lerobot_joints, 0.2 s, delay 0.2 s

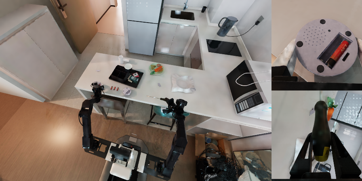R joints 2 123 -103 15 30 -115, 529 -230 146, 71 53 -46, 29 37 88, 28. L joints 11 136 -79 -30 26 -10, 554 510 33, 74 58 -35, 61 -79 -1, 88. Camera 26 -81 1023, 51 14 -85, 28 -96 0
{"right_j1.pos": 1.7, "right_j2.pos": 122.7, "right_j3.pos": -103.3, "right_j4.pos": 15.0, "right_j5.pos": 30.1, "right_j6.pos": -114.6, "right_grip.pos": 28, "left_j1.pos": 11.0, "left_j2.pos": 135.5, "left_j3.pos": -78.9, "left_j4.pos": -29.6, "left_j5.pos": 25.8, "left_j6.pos": -9.8, "left_grip.pos": 88}

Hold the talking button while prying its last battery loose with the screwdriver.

{"right_j1.pos": 1.7, "right_j2.pos": 122.7, "right_j3.pos": -103.3, "right_j4.pos": 15.0, "right_j5.pos": 30.1, "right_j6.pos": -114.6, "right_grip.pos": 0, "left_j1.pos": 10.6, "left_j2.pos": 132.3, "left_j3.pos": -81.3, "left_j4.pos": -25.1, "left_j5.pos": 24.0, "left_j6.pos": -8.3, "left_grip.pos": 47}
